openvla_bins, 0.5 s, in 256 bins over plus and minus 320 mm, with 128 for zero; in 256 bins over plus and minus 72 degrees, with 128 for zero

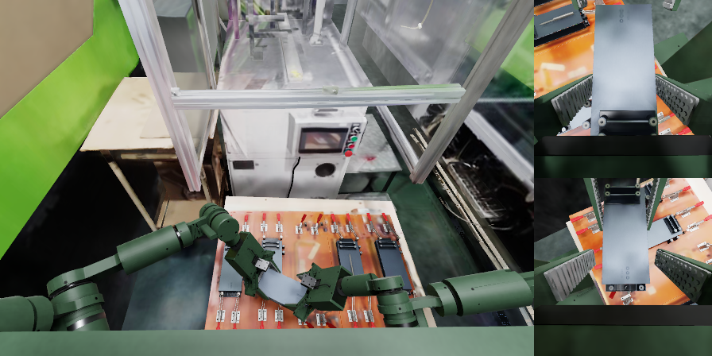R 80 341 764, -45 41 80, 44 -68 59, 84. L 16 342 814, 46 73 50, -42 68 -60, 81. Base. Camera 984, 0 -66 -75

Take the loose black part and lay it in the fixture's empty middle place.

127 130 130 126 129 128 254 130 127 126 129 129 129 122 128 128 128
